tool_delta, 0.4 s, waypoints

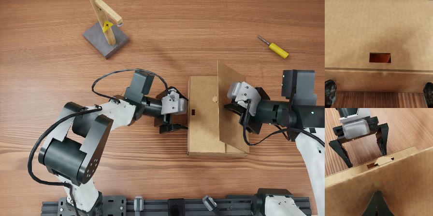R 144 709 237, -71 63 32, 39 -3 92, 0. L 29 842 262, 86 51 -4, -4 -1 -100, 80. Camera 890, -4 95 32, 100 5 0

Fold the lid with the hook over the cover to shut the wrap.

R490493546506492500500 L500500500500500501499
